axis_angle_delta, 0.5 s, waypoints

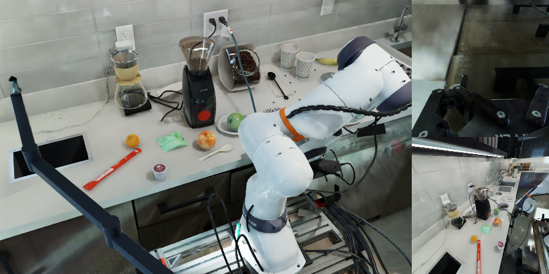R 303 -356 -128, 40 -1 -92, 4 100 1, 88. Camera -576 432 966, 71 -31 -64, -41 -91 0

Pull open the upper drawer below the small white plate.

position: -7.6 0.3 -0.6; rotation: 0.03 1.00 0.09 11.1; gripper: 8.8
